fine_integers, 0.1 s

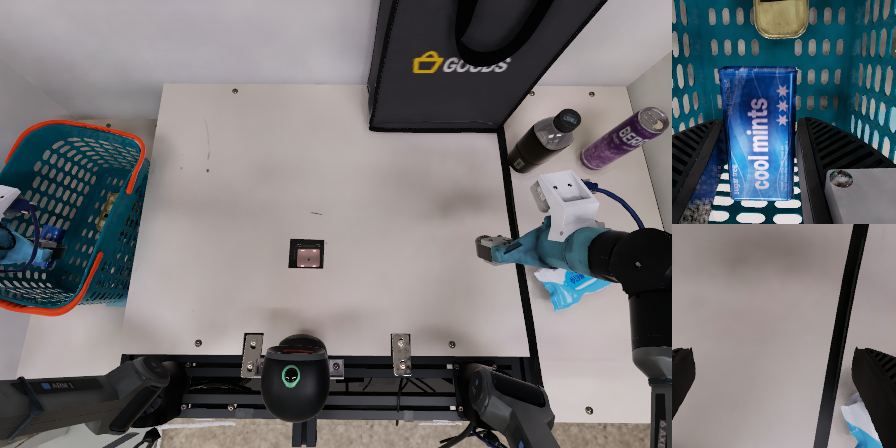R 244 -323 288, 35 7 -94, 18 -98 -1, 96. L 245 541 179, 18 0 -98, -23 -97 -4, 40. Camera 107 -24 835, 28 0 -96, 1 -100 0
24384,-32265,28817,-30378,-2804,-5547,9565,24489,54056,17891,-30904,3607,-2807,3992

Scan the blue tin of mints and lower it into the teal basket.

24399,-32271,28816,-30393,-2785,-5543,9618,24618,53789,9269,-31296,3758,-1640,0
